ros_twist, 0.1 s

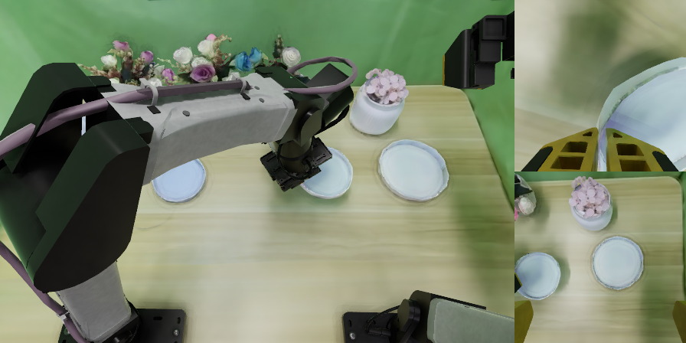R 275 -274 315, 48 1 -88, 1 -100 -1, 94. L 264 -64 68, 9 -18 -98, 49 -85 20, 3. Camera -5 6 584, 48 2 -88, 2 -100 -1

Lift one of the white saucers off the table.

right_twist: {linear: {x: 0.000, y: 0.000, z: 0.000}, angular: {x: 0.00, y: 0.00, z: 0.00}}
right_gripper: {position: 0.094}
left_twist: {linear: {x: -0.003, y: -0.001, z: 0.003}, angular: {x: 0.00, y: 0.00, z: 0.00}}
left_gripper: {position: 0.000}
